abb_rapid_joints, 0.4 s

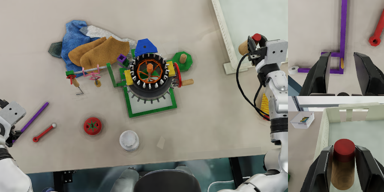R joints -54 -66 37 34 73 13 10, 454 -290 163, 96 12 -25, 13 -99 -1, 27. L joints -66 90 -85 45 -40 10 -65, 236 419 51, 18 -6 -98, -64 -76 -7, 30. Camera 90 39 927, 26 -1 -96, -4 -100 0
T_ROB_R: MoveAbsJ [-54.4,-66.2,36.7,33.5,72.8,13.3,10.3], vmax, fine, tool0;
T_ROB_R: g_MoveTo 26.7;
T_ROB_L: MoveAbsJ [-66.1,89.8,-85.0,45.1,-39.9,9.7,-64.7], vmax, fine, tool0;
T_ROB_L: g_MoveTo 30.3;

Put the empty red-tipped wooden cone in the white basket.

T_ROB_R: MoveAbsJ [-52.7,-63.6,37.8,36.0,70.9,9.7,11.9], vmax, fine, tool0;
T_ROB_R: g_MoveTo 0.0;
T_ROB_L: g_MoveTo 31.6;
